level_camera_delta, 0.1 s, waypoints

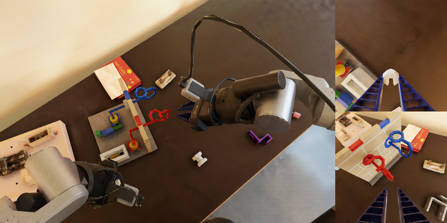R 34 665 247, -72 68 18, 34 11 93, 21. L -154 750 53, 22 97 4, -35 12 -93, 30. Camera 810, 0 94 35, 100 0 0

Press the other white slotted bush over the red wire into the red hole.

R500500499500500500501 L506501498501474476470
